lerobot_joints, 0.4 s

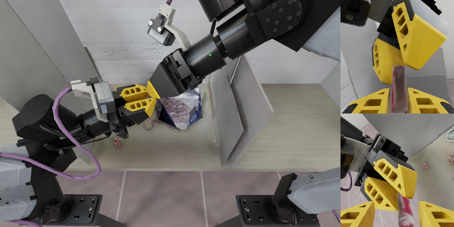R joints 49 81 91 -56 -33 5, 165 19 325, -3 80 -60, 84 -31 -45, 39. L joints -48 51 17 51 21 8, 162 39 299, 33 -90 27, -89 -39 -23, 13. Camera -81 -9 549, 62 1 -78, 0 -100 -1
{"right_j1.pos": 49.4, "right_j2.pos": 80.8, "right_j3.pos": 91.2, "right_j4.pos": -55.9, "right_j5.pos": -32.5, "right_j6.pos": 5.1, "right_grip.pos": 42, "left_j1.pos": -48.3, "left_j2.pos": 51.5, "left_j3.pos": 17.4, "left_j4.pos": 50.9, "left_j5.pos": 20.6, "left_j6.pos": 7.7, "left_grip.pos": 14}

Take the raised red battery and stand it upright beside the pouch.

{"right_j1.pos": 49.6, "right_j2.pos": 79.8, "right_j3.pos": 90.8, "right_j4.pos": -55.7, "right_j5.pos": -30.3, "right_j6.pos": 5.3, "right_grip.pos": 42, "left_j1.pos": -48.4, "left_j2.pos": 51.7, "left_j3.pos": 17.3, "left_j4.pos": 53.6, "left_j5.pos": 20.8, "left_j6.pos": 7.5, "left_grip.pos": 0}
